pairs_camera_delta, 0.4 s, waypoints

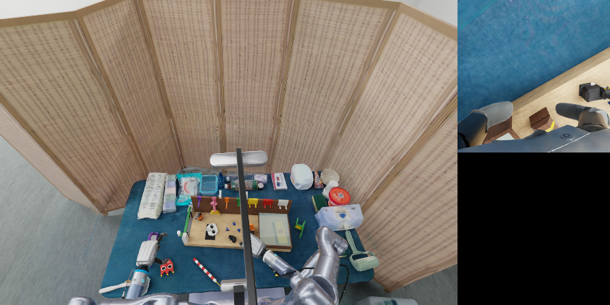R 107 490 1118, -10 60 80, -84 -48 26, 49, tips -14 93 127, -23 138 135, -28 82 85, -45 82 78, -63 85 73. L -300 455 1040, 59 20 78, -14 -93 34, 103, tips 0 66 143, 9 159 146, 16 84 79, 34 90 74, 51 88 66. Camera 1252, -2 -69 -73

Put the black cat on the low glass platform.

R: position x=-85 y=-41 z=+61 rotation rx=-3.8 ry=+4.1 rz=-5.8 grip=+7 thumb thumb_x=+0 thumb_y=+0 thumb_z=+0 index index_x=+0 index_y=+0 index_z=+0
